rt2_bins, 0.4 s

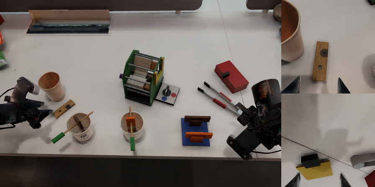R 334 -299 58, 33 -16 -93, 74 65 15, 43. L 389 351 74, 56 -50 -66, -62 -78 6, 41. Camera 8 8 711, 57 5 -82, 4 -100 -4

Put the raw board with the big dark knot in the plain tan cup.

0 125 123 126 113 136 142 128 124 135 124 134 120 119 132
